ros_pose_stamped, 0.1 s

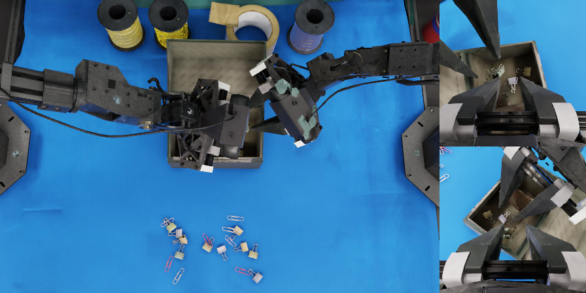R 45 -57 124, -19 68 -71, 75 57 35, 27. L 25 -25 94, 3 -62 -78, -96 19 -19, 26. Camera -159 11 781, 23 -2 -97, 1 -100 2
right_pose: {position: {x: 0.0446, y: -0.0572, z: 0.1243}, orientation: {x: -0.354, y: -0.853, z: -0.303, w: 0.235}}
right_gripper: {position: 0.0271}
left_pose: {position: {x: 0.0249, y: -0.0253, z: 0.0944}, orientation: {x: 0.575, y: -0.750, z: 0.271, w: 0.186}}
left_gripper: {position: 0.0263}

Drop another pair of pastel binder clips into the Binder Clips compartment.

right_pose: {position: {x: 0.0399, y: -0.0578, z: 0.1417}, orientation: {x: -0.387, y: -0.845, z: -0.292, w: 0.226}}
right_gripper: {position: 0.0279}
left_pose: {position: {x: 0.0185, y: -0.0229, z: 0.1069}, orientation: {x: 0.600, y: -0.739, z: 0.249, w: 0.180}}
left_gripper: {position: 0.0277}
